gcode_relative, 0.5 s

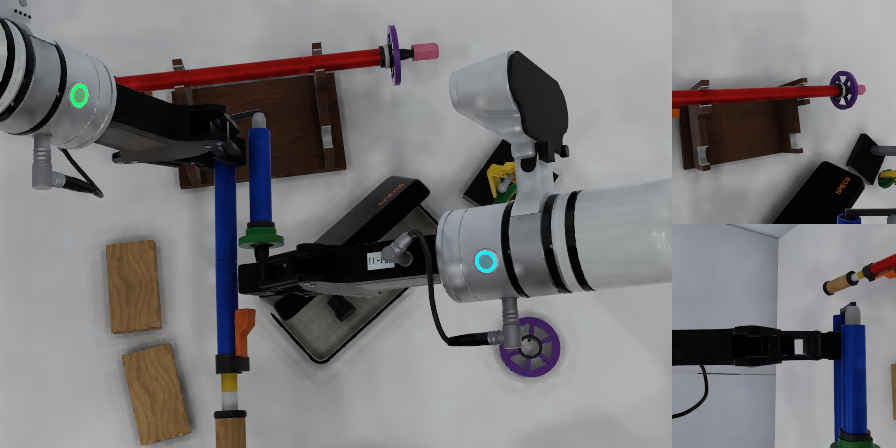R 304 45 225, 14 86 -50, -2 -50 -87, 17. L 400 63 220, 0 -50 -86, -14 -86 50, 15. Camera 152 22 924, 25 -4 -97, -16 -99 0

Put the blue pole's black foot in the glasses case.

T1 G91 G1 X-14.3 Y-8.3 Z4.4 A0.4 B2.7 C4.2 S0.0
T2 G91 G1 X-0.7 Y0.1 Z-0.2 A0.0 B0.0 C0.0 S0.0
